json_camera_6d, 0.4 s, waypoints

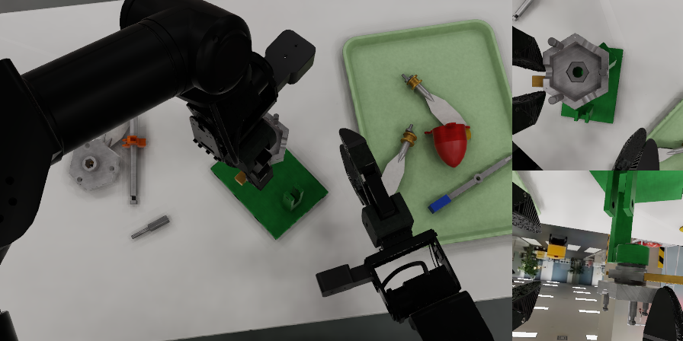R 130 -50 1005, -38 -85 36, -13 -33 -93, 60. L -17 1 962, 4 31 95, 77 60 -23, 25. Camera 1082, 0 -29 -96
{"right": {"position": [0.130, -0.050, 1.005], "rotation": [-0.916, 0.400, -0.014, -0.130, -0.332, -0.934], "gripper": 0.060}, "left": {"position": [-0.017, 0.001, 0.962], "rotation": [0.639, -0.739, 0.214, 0.768, 0.598, -0.230], "gripper": 0.025}}

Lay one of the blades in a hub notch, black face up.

{"right": {"position": [0.153, -0.021, 1.024], "rotation": [-0.814, 0.489, 0.314, -0.541, -0.443, -0.714], "gripper": 0.046}, "left": {"position": [-0.020, -0.012, 0.913], "rotation": [0.515, -0.846, 0.138, 0.791, 0.406, -0.457], "gripper": 0.027}}
